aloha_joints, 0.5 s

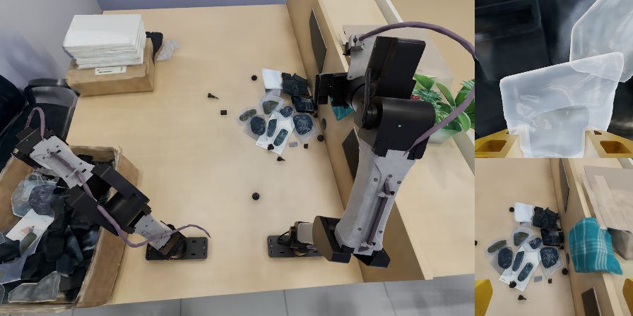R joints -8 79 128 -83 1 -9, 280 -243 474, 83 -12 -54, -6 -99 14, 94. L joints 55 96 86 -75 1 -27, 185 461 158, 5 7 -100, 99 -14 4, 36. Camera -122 12 881, 47 -2 -88, -2 -100 1
[0.956, 1.671, 1.493, -1.307, 0.009, -0.474, 0.39, -0.135, 1.372, 2.241, -1.442, 0.016, -0.163, 1.00]

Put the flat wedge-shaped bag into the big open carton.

[0.955, 1.719, 1.482, -1.289, 0.010, -0.465, 0.00, -0.135, 1.372, 2.241, -1.442, 0.016, -0.163, 1.00]
